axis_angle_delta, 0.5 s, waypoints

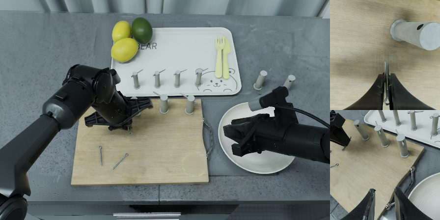R 294 -118 150, 46 64 -62, 63 -72 -28, 19. L 348 117 57, 13 -20 -97, 23 -95 23, 3. Camera 5 11 705, 51 2 -86, 3 -100 -1

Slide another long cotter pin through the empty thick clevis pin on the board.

right position: 1.1 5.3 0.5; rotation: 0.71 0.53 -0.46 21.7; gripper: 1.9
left position: 0.3 -6.9 4.6; rotation: -0.95 -0.29 0.13 21.0; gripper: 0.0
